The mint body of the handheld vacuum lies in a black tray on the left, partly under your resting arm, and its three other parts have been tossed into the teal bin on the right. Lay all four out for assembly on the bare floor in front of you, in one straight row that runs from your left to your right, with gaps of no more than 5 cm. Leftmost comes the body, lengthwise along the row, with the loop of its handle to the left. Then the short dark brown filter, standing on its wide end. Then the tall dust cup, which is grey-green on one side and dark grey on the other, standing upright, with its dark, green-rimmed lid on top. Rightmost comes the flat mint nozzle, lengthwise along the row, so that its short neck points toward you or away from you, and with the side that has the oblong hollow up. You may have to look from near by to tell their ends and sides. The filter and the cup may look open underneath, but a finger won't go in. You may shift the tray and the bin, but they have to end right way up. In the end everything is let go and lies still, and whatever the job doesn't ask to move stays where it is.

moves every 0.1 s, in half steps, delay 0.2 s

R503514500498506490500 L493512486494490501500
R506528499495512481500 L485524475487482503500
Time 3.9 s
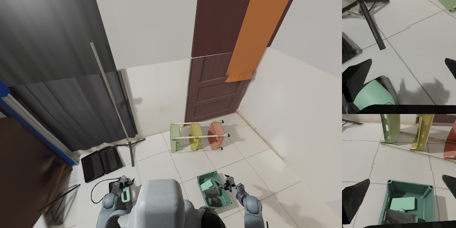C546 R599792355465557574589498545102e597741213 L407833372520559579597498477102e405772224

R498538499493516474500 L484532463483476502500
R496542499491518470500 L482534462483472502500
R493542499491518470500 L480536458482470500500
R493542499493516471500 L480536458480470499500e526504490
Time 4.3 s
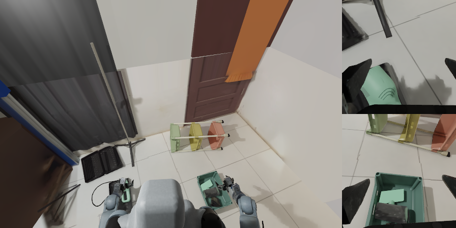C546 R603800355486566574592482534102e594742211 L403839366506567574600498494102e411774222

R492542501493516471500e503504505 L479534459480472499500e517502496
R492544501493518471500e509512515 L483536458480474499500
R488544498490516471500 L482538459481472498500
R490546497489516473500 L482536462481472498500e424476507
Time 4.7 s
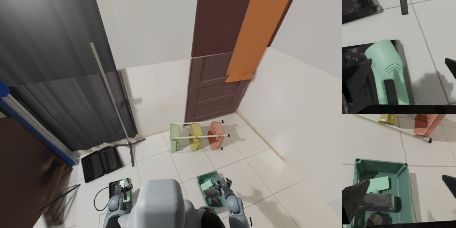C546 R605809354513570570590462522102e596742213 L398847357491578563599498516102e414774221

R493550489485514477500 L482536459480476499500e431478511
R498568467472512477500e692362679 L488536461481478498500
R503582446462512480500e650388693 L492524475488486498500
R512582438457510480500e604422686 L493514489494492498500
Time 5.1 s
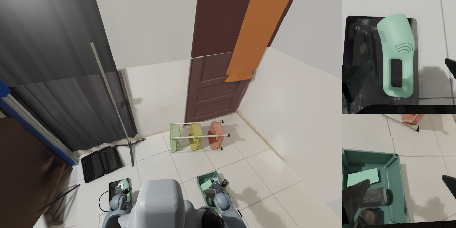C546 R604817354530572562586452515102e612734229 L394854349482585549594499535102e406772222

R510554459470504486500e550460622 L495508493496494499500e468488507
R510542472476504491500 L497502497e457482509
R509552464472510493500
R507540475479506493500e512500580
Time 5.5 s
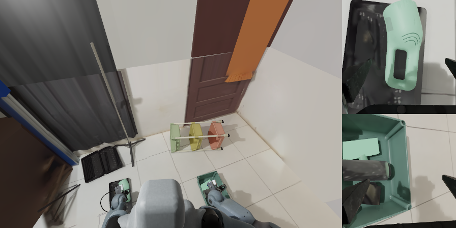C546 R605829344541582541583448521102e628722256 L392856347480587545592500540102e402771224

R509540479478506492500e507502583 Le461480507
R511552468471510492500 Le450474511
R511536480479506493500
R513534490480510499500e498500568 L504504498
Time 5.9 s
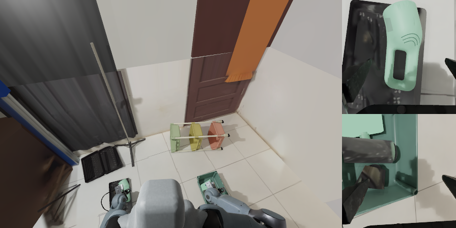C546 R606839337546586524583449525102e630723271 L392856348480587546592500539102e397768226

R512536492476516504500 Le450472513
R514530509478520511500 Le438464519
R510526519480522518500 L494500498
R514522524482524522500
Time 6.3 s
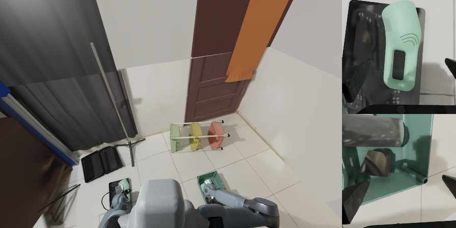C546 R606847333543590504587457524102e629721285 L393856348480587546592500539102e392766227

R515522523481526523500 Le454470519
R517520524479526522500e477436600 Le445464522
R521520525481526520500e466434614
R527518527480524518500e453436617 L503502497
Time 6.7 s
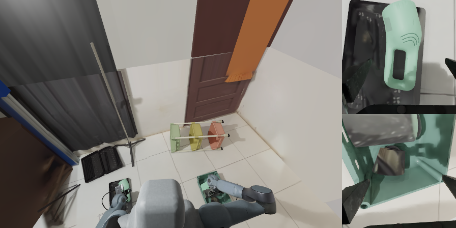C546 R604852334526596485596476514102e626713301 L393856348480587546592500539102e386762229

R535512524484520513500 Le466476516
R532508518489514507500 Le461472520
R522510508491512505500
R513512506491512508500e451484569
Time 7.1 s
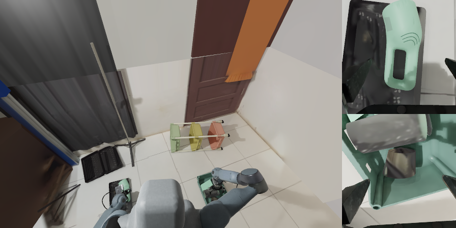C546 R606856338510595472600490501102e618705320 L393856348480587546592500539102e382760231

R515510507491510508500e444488571
R521508507492508504500 Le476480514
R516508506495508503500 Le475480515
R510508503493506505500
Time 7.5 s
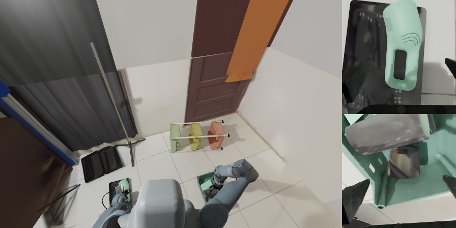C546 R606858339501594465600497494102e609703331 L393856347480587545592500540102e380758233

R508504499495504503500e462502536
R513502500
R510500498
hold
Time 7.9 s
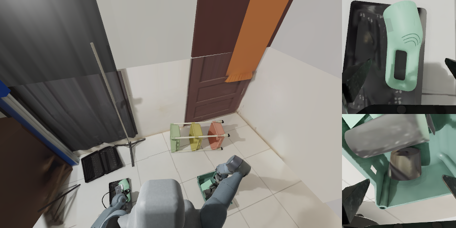C546 R607859339497593463600500491102e604703337 L393856347480587545592500539102e378757234

hold
hold
hold
R499526492 L494522513
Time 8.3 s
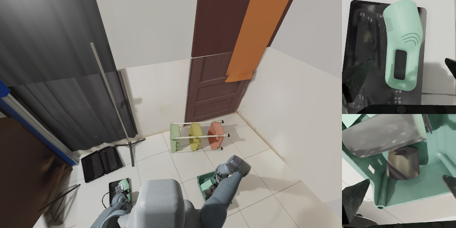C546 R608859339497593463600499491102e603705338 L393856347480587545592500539102e378758235

R498550483502498501500 L488546524
R496566471 L483564530
R498564470502500501500e472552518 L483564527
R498548477e469540521 L485548521
R505538478 L488540518
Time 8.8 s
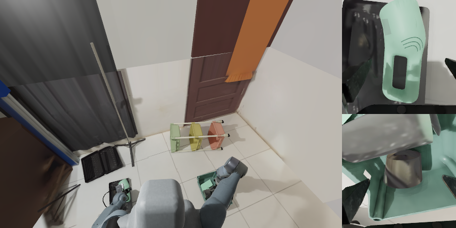C546 R606870336496593465600501491102e601711339 L391866353481587546592500539102e380762239

R506536484 L492534516500502500500
R500534484 L493532515e501510521
R498528490502500501500 L491526511
R497516495e480514512 L495516506
